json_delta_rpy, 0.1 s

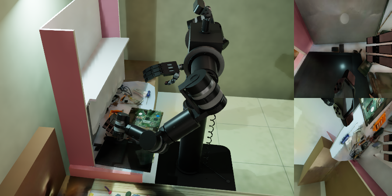R 274 -423 177, 31 67 -67, 94 -34 9, 117, tips -36 85 166, 67 209 226, 63 236 201, 63 256 169. L 543 164 59, -31 -26 -92, -84 52 14, 88, tips -28 -96 158, 3 -188 193, -3 -212 168, -3 -230 138. Camera 117 1550 1361, 12 -82 -56, -99 -14 0

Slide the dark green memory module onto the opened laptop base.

{"left": {"position": {"x": -1.2, "y": -0.4, "z": -1.0}, "grip": 0.72}}
